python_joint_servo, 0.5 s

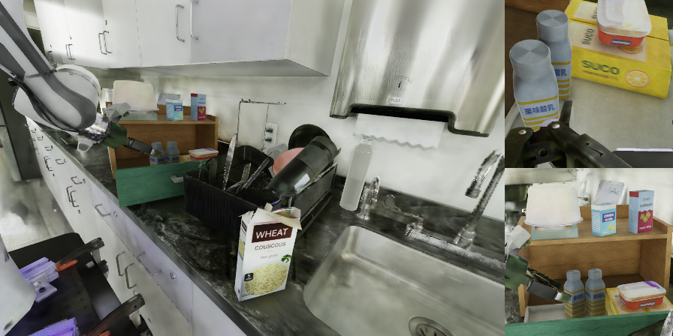R joints -1 -14 40 -158 -108 147 -42, 426 219 136, 85 -9 -52, -4 -99 10, 88. Camera 91 -488 352, 75 58 -32, 63 -77 9
arm.servo_j([-0.013, -0.239, 0.696, -2.756, -1.883, 2.574, -0.735])
arm.gripper.move(0.088)

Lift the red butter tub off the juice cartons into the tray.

arm.servo_j([0.031, -0.239, 0.347, -2.653, -0.866, 2.849, -1.893])
